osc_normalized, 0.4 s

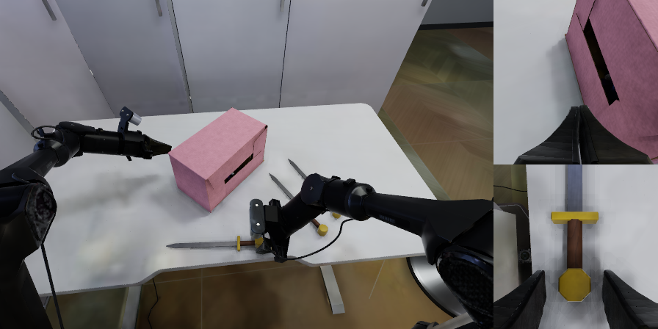R 243 -62 24, 2 46 -89, 100 -5 0, 41. L 494 180 105, 34 -77 -55, -78 -55 29, 0. Camera -15 -10 607, 65 -5 -76, -7 -100 0

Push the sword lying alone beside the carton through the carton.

[0.003, 0.002, 0.000, 0.000, 0.000, 0.000, 0.16, 0.000, 0.000, 0.000, 0.000, 0.000, 0.000, 1.00]
